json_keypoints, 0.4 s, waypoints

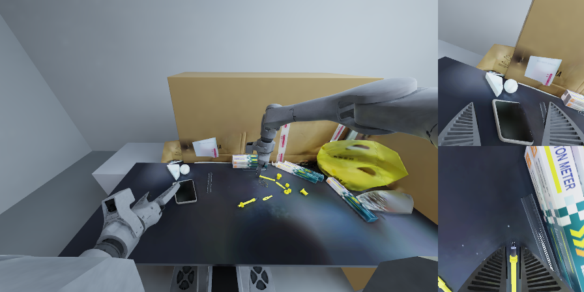R 424 -214 19, 0 0 -100, 94 -35 0, 22. L 208 245 152, 92 -4 -39, 11 -93 34, 119. Base. Camera -116 23 578, 83 0 -55, 0 -100 1
{"right": {"points": [424.2, -213.3, 138.7, 404.0, -206.3, 18.8, 443.3, -220.9, 18.6]}, "left": {"points": [97.4, 249.1, 198.3, 215.6, 179.9, 175.9, 200.6, 309.8, 128.2]}, "base": [0.0, 0.0, 0.000]}

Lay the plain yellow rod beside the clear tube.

{"right": {"points": [424.2, -213.3, 134.7, 404.1, -206.3, 14.8, 443.2, -220.8, 14.7]}, "left": {"points": [97.5, 249.1, 198.3, 215.7, 180.1, 175.8, 200.6, 309.7, 128.1]}, "base": [-0.2, -0.4, 0.001]}
